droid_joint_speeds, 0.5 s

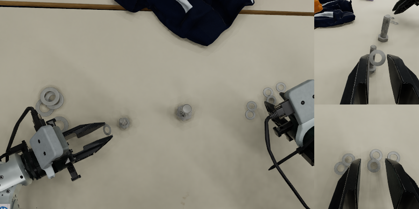R joints -24 -53 3 -10 44 55 18, 326 -208 35, 64 33 -69, 44 -90 -1, 26. L joints -15 37 5 -6 -25 15 -63, 277 104 69, 41 -88 -23, -89 -44 10, 18. Camera 241 10 683, 13 0 -99, -3 -100 0

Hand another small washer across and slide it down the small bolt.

[-0.07, 0.03, 0.01, -0.01, 0.03, 0.14, -0.10, 0.69, 0.02, 0.00, -0.01, -0.04, 0.06, -0.04, 0.03, 1.00]
